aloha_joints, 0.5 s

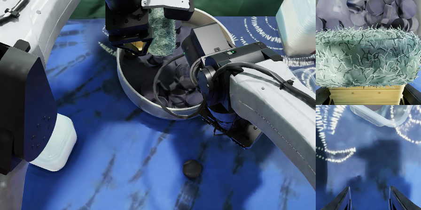R joints 18 86 53 -57 21 60, 247 -184 77, 11 -35 -93, -68 -71 18, 41. L joints -24 125 122 -81 14 65, 389 -11 153, -1 -25 -97, -100 -2 2, 68. Camera 1 0 715, 41 -6 -91, -3 -100 5
[-0.411, 2.181, 2.122, -1.419, 0.238, 1.128, 0.70, 0.314, 1.499, 0.923, -0.995, 0.370, 1.048, 0.42]

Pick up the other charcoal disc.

[-0.411, 2.181, 2.122, -1.419, 0.238, 1.128, 0.28, 1.327, 1.369, 0.410, -0.750, 0.990, 1.711, 0.60]
